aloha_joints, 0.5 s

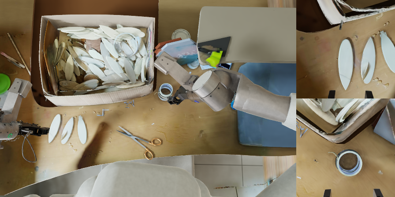R joints 93 52 -107 -123 113 52 -33, 350 -96 133, 22 26 -94, 77 -64 0, 57. L joints -67 110 91 -132 -98 56 5, 225 350 100, 14 -24 -96, -24 -95 20, 41. Camera 104 -7 1080, 23 0 -97, 2 -100 0
[-1.175, 1.921, 1.589, -2.295, -1.702, 0.985, 0.086, 0.58, 1.629, 0.909, -1.871, -2.141, 1.967, 0.903, -0.569, 0.81]

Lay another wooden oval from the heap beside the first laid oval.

[-1.189, 1.957, 1.557, -2.298, -1.703, 1.019, 0.041, 0.59, 1.629, 0.909, -1.871, -2.141, 1.967, 0.903, -0.569, 0.83]
